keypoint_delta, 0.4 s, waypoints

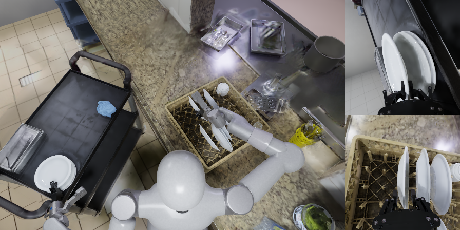R 165 1111 627, -21 76 62, 78 -25 57, 29. L -632 1194 208, -43 47 77, 22 88 -41, 8. Camera 1308, 0 88 47, 100 0 0

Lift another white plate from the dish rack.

R498517509524492516478507483 L502516499505515492497483507
